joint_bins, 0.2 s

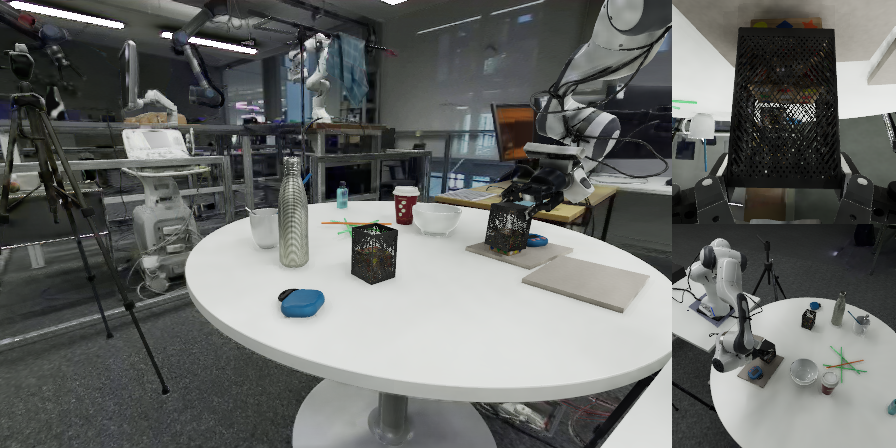R joints -13 46 -32 -98 64 80 25, 520 -181 117, 11 86 -49, -99 10 -3, 71. Camera 71 625 300, 82 -51 -26, -53 -85 1

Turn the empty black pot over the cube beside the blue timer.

129 127 128 127 128 129 128 93
